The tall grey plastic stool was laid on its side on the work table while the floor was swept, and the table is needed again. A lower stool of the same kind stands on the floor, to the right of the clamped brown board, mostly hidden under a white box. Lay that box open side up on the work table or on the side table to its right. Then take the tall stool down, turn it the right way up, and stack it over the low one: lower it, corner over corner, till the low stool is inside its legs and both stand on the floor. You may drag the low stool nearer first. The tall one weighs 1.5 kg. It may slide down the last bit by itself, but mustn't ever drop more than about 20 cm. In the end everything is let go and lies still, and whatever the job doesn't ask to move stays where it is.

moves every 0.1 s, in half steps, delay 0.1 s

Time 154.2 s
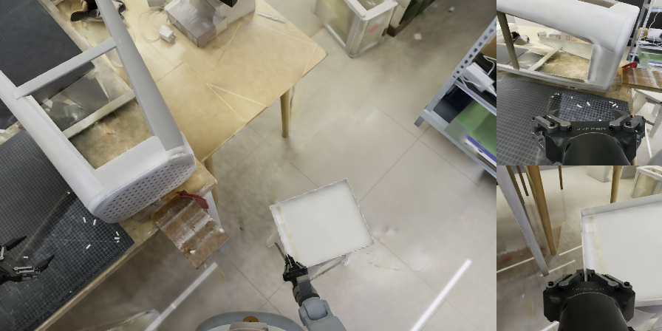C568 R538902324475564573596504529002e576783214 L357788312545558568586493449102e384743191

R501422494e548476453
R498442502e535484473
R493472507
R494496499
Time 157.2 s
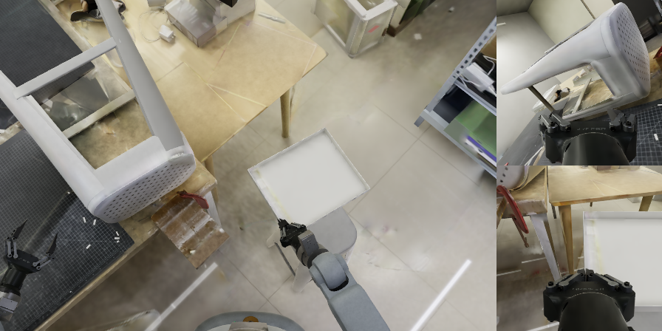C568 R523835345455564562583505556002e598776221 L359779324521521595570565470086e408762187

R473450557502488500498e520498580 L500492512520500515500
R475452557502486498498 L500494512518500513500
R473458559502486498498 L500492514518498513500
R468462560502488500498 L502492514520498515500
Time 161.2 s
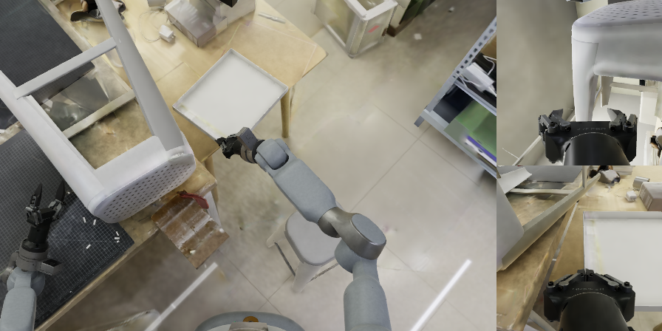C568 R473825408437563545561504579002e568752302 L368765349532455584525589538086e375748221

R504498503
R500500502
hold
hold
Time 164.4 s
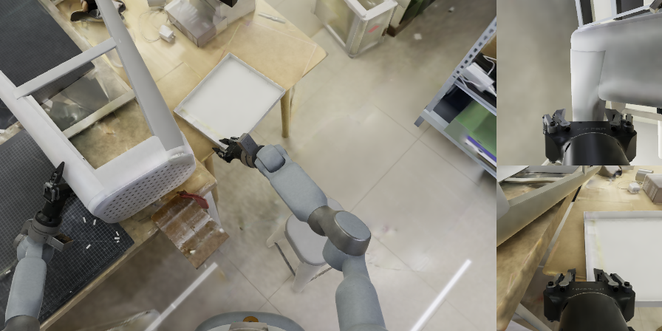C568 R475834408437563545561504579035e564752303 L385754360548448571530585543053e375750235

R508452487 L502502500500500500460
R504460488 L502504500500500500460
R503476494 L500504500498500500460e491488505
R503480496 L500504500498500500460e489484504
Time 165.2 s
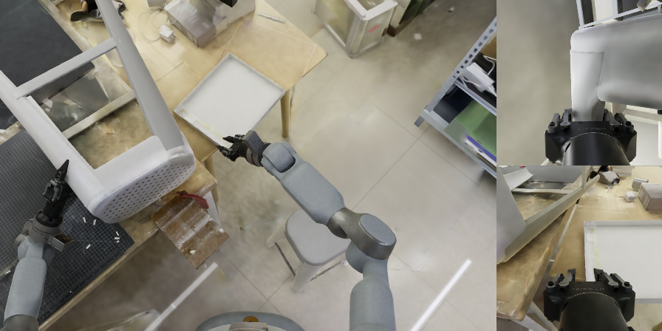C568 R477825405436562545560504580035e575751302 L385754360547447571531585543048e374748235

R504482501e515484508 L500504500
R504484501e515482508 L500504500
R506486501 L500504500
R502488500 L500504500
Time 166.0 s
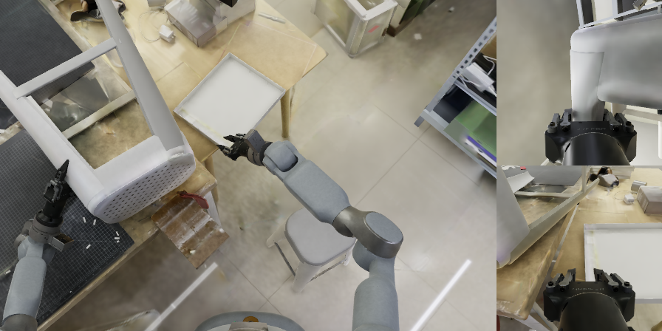C568 R478822404436562545560504580035e578749302 L385754360547447571531585543048e373747236

R501498504 L500504500
R501498504 L500504500
R500498502 L500504500
L500504500
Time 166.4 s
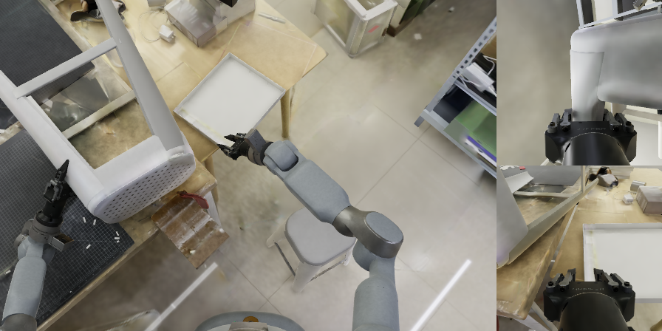C568 R478822405436562545560504580035e578749302 L385754360547447571531585543048e373747236

L500504500
L500504500
L500504500
R526492490501506504540 L509488505500498502490
R554486480503512507540 L518470513
R571490471503514509540 L524458516499498504490
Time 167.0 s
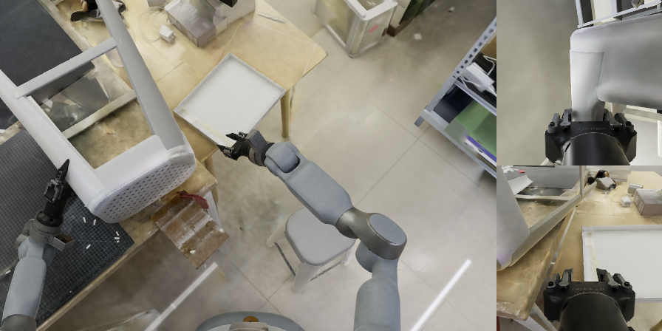C568 R483820404437560549564504577065e583750299 L387753361547449572529586542048e372746235

R566490466503514509537 L522448516
R562486467502512510525 L518440515502496500490
R561484469502512510513 L516434513504496499490
R567484472503514509500 L519424511504496499490
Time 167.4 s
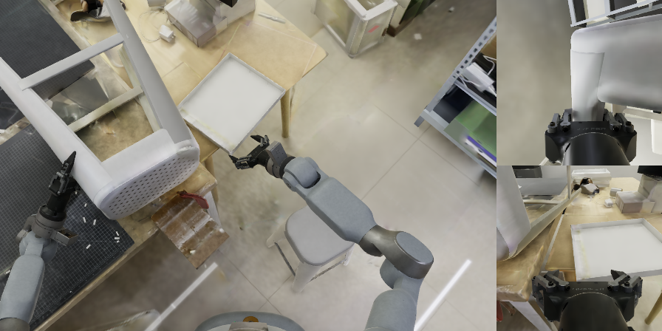C568 R498817398439554558572507570101e599753287 L392746365547454575525589539045e369739232

R566486468503514509500 L519418511502496498460
R565486470503514509500 L522416512503496496460
R565486470503514509500 L525416510501496496460
R565484470505512509500 L527416508498496498464e472418498
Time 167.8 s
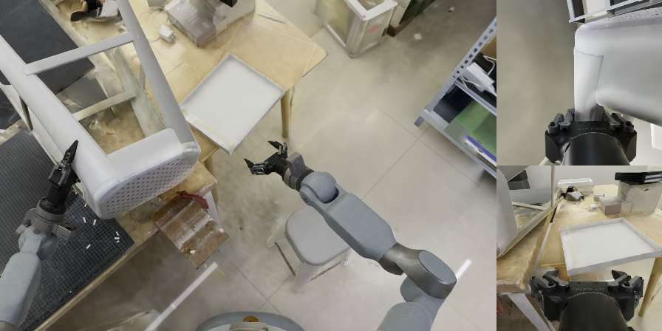C568 R509814393441549564577510563101e608754278 L396737367545456578523590538036e365729230

R565488470505512509500 L527412508498496498465e473410502
R567490470503514509500e539506433 L535406507499498496465
R567488470503514509500e535506433 L537400508499498492465
R567486470503514509500 L537398510501500492490
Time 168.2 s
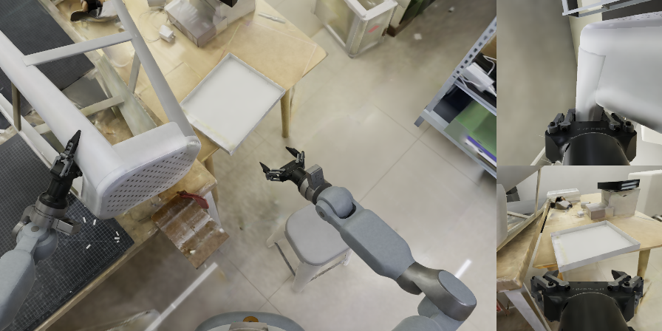C568 R522811388445544571582513556101e617754266 L401727370542463583520593531036e361717228

R569486470503514509500 L537392508502500488490
R567486470503514509500 L540388506500500484490
R567488470503514509500 L542386504501502482490
R567488472503514509500 L548388505499504480490
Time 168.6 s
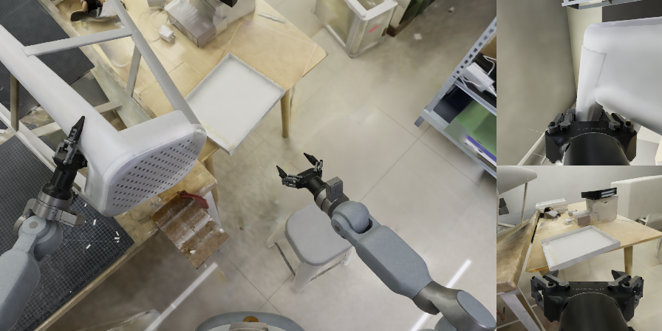C568 R535807383450538578586517547101e624751255 L407715373539468586526594524036e362717224

R567488472503514507500 L549390508500504476490
R567488470503514507500e523484443 L552392506500504476490
R540494480501508504500e512494461 L538416500502506484490
R542494480501508506500 L539416498503506482490
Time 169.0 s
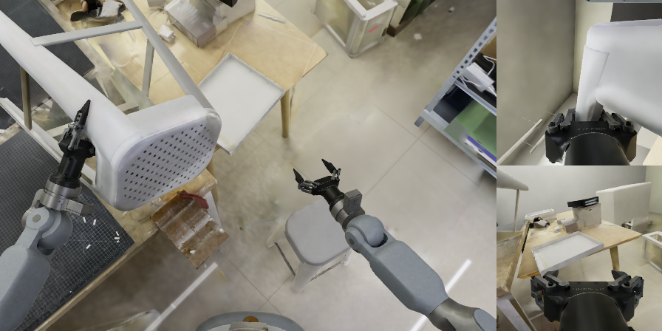C568 R548805378455534583589521539101e630747244 L415704376535470589539591515037e361716225

R556484478503512509500 L542406506499504478490
R571490471503514507500 L553390508498506475490
R540494480502508502500 L543412497504506484490
R540494480501508504500 L543416497504506484490
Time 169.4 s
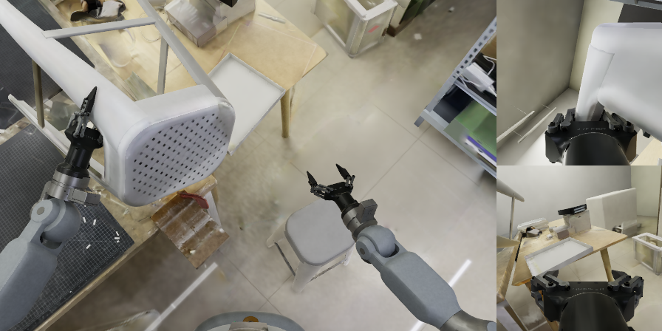C568 R557803374460531586591524533101e633743239 L423696378534472590548587508038e361713229

R554480478505514509500 L541414508499502478490
R569484472503516509500e517472456 L562398506500506476490
R561478473504518511500e514474460 L574400503502510476490
R559470475504520511500 L568410508502510474490
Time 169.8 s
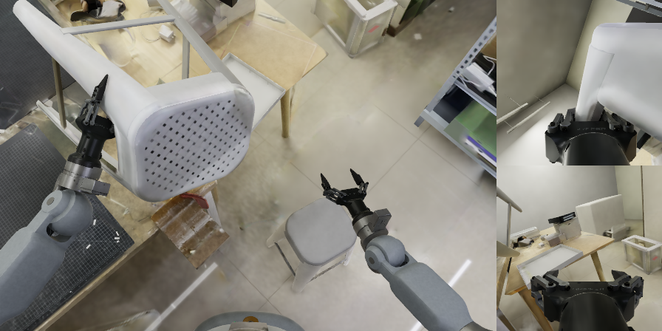C568 R570797370470524592592531522101e636737232 L433687383532476592563578498038e360703239

R553472474504518511500 L561416510502508476490
R548468479504518511500 L563424510502508476490
R541470482504518511500 L567428512502508476490
R537462483504518511500 L569428513502508474490
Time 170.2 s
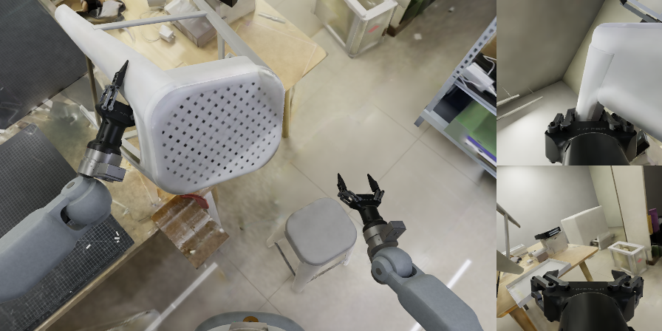C568 R580790366482518597592539510101e638731228 L446682388533478592574567489038e362688251

R522480489503510507500 L544436503507506483490
R513476492503510507500e500498486 L542438504507506483490
R522470491504516511500 L548444516502506476490
R522460489506518513500 L570432517502508474490
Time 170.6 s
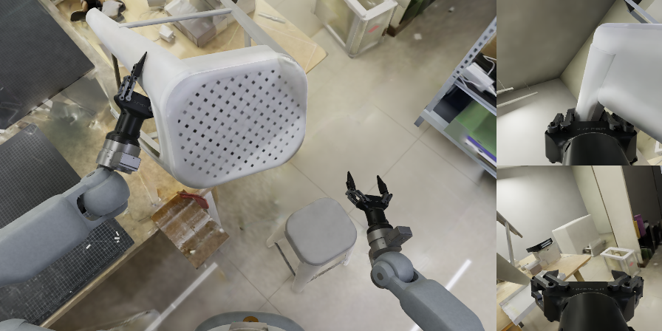C568 R584785365489515598590544503101e639729226 L454681391534479592579559484039e366679260

R511478494503512507500 L544434505507506483490
R507474495503512507500 L539440508507504483490
R511464496504516511500 L546450519501504478490
R511454496506518513500e487526478 L570440517502508476490
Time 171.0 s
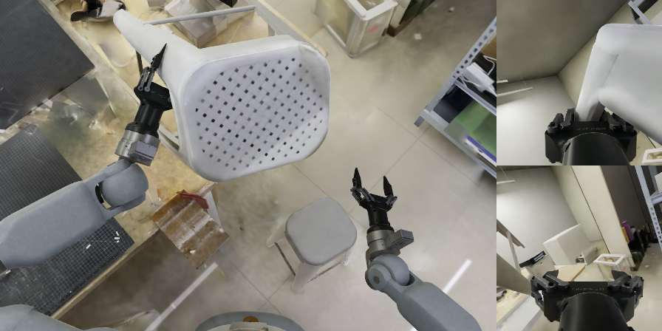C568 R587777365501511599586550493101e638731224 L467679395536480591585548477039e373672271

R505472497503510509500e486530476 L546436505507506481490
R502472498503512509500 L537442510507504481490e523494534
R506462499504518511500 L543452523501502478490e531494545
R500450500506518513500 L563446522502506476490
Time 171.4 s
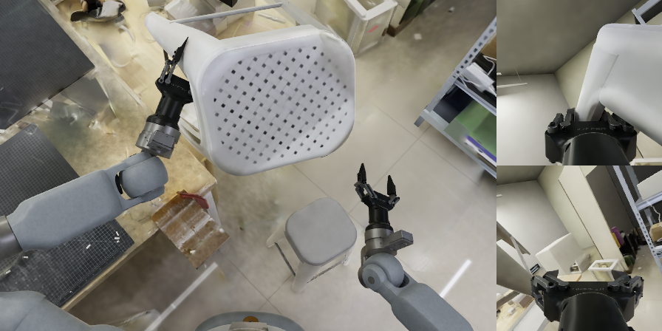C568 R589772364510510599582555486101e635737222 L476679399536480591588540474039e379669280

R500446502508518513500e465562489 L568442517504506476490
R497444504508518513500e455578489 L562448520503504478490
R500452502506520513500 L557454523503504478490
R499448504508520513500 L559454521503504478490
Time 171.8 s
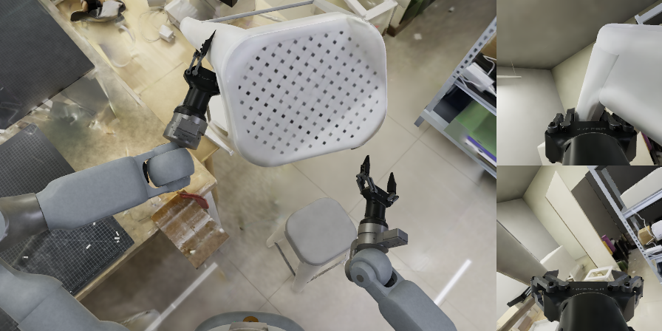C568 R589762365524507597574563477101e628749222 L491680403539480590590530468039e389668291

R497446504508518513500 L559452521501504478490
R495448503506518513500e448568524 L559452523501502478490
R495448505506518513500e440572533 L559452523501502478490
R497448504508520515500 L559452523502504476490
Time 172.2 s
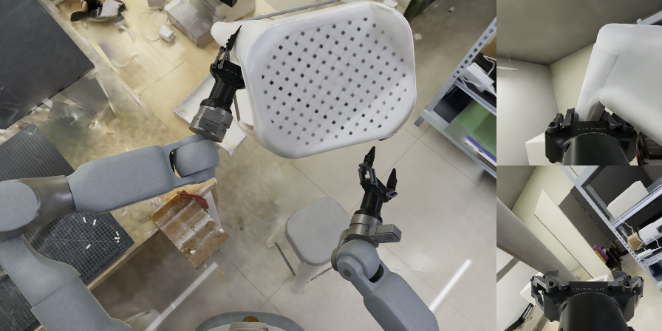C568 R590751366539506592563571469101e618762228 L506681409540481590591519464039e400669301

R497450504508518511500 L553450520503504478490e543516535
R495468503505510507500 L532448513505502483490
R497476504503508507500 L524450512504500484490
R500476502503508507500e454534521 L522452512502500484490
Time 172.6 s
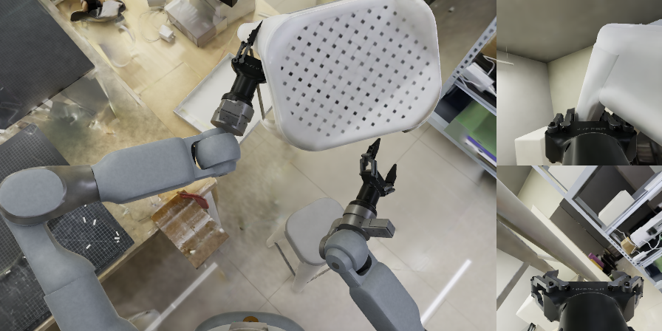C568 R590745367546506589556575466101e610769234 L513682412540481589591513462039e406671307

R497474504503508507500e447538518 L525450508504502484490
R502482500501508504500 L521446505506502485490
R502482500502506502500 L515448506504500484490
R500488502502504502500e460524508 L512450504504500486490
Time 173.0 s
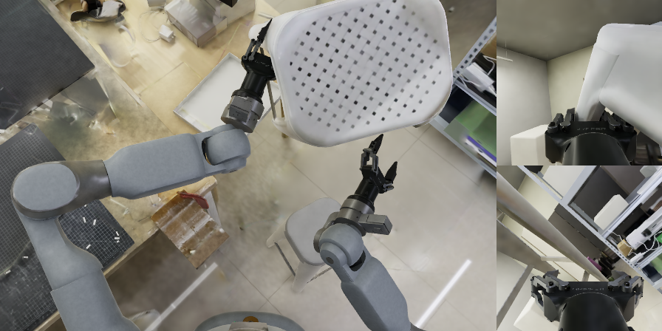C568 R589740367550506586552577464101e602775238 L519683414541481589591509460039e411672310

R500490502502504502500e453528503 L508446501506500487490
R502496498 L508446501506500487490
R502496498500504502500 L508448501506500487490
R502492500502504502500e459520504 L506448501506500487490
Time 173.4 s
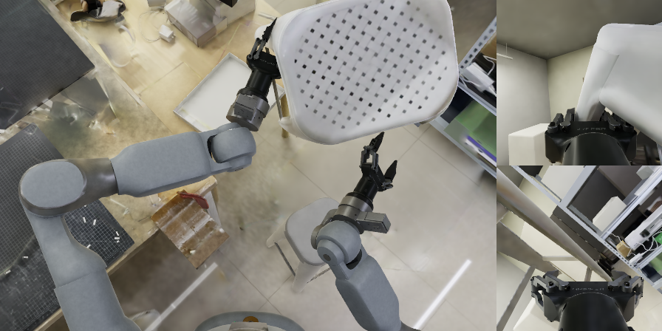C568 R589738367552506585550579464101e595778239 L521683414541481589591507460039e413673311

R500492502e451524501 L506448501506500489490
L502446500506500489490
R504502499 L500446498506500489490
L496448497506500489490
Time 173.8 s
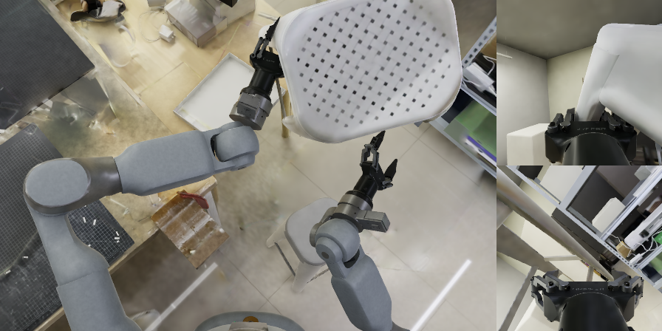C568 R589738368553506585549579464101e591780240 L522683415541481589591506460039e414673311

L496448497505500491490
L496446497505500491490
L494446497508498489490
L494456499505498493490
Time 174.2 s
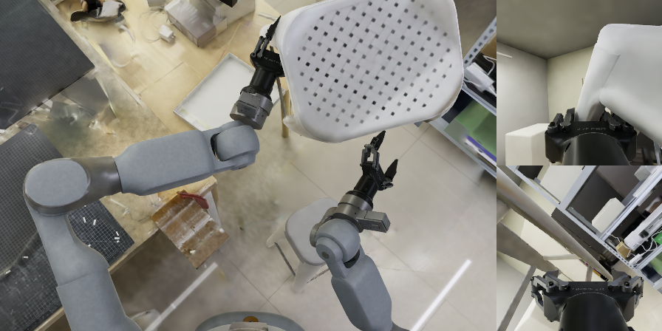C568 R589738367553506585549579464101e591780239 L522679415540478589591504460040e414673311

L498476500
L502492498
hold
hold
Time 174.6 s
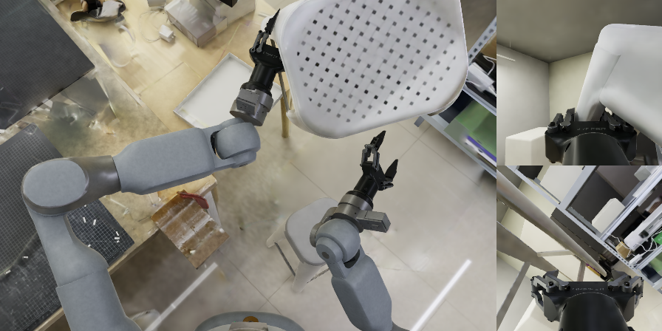C568 R590737368554506584550578463101e590780242 L522677415540477589592503460040e414672311

R509470509499506492500
R518440517500508484500
R518420525503508482500e464504561
R521422523501508480500e455506558
R520426525501508482500
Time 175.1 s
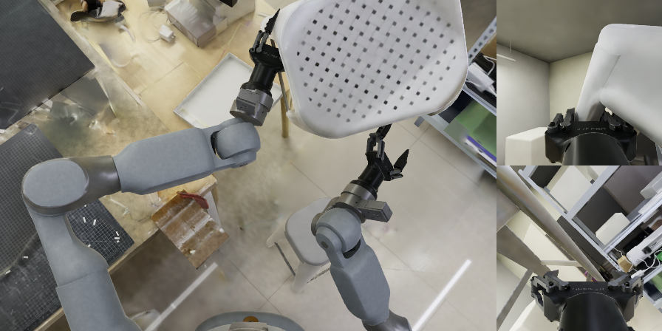C568 R594723372559498581558570459101e587780252 L522677415540477589592503460040e414672311

R525424524501510482500
R526432526500508486500e483488556
R526442530502504490500e479492547
R529458533
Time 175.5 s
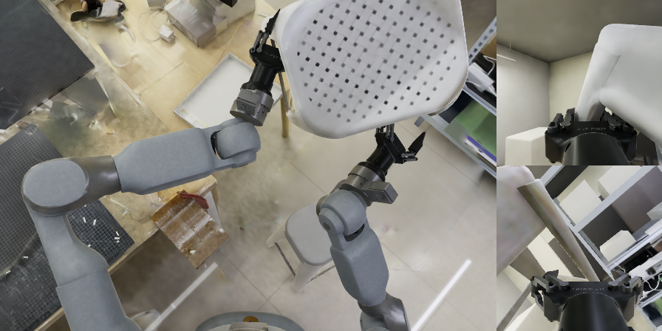C568 R600711378562493578563565457101e585778262 L522677415540477589592503460040e414672311

R533462535
R535464538
R537462536
R523470522509500509471e483492530
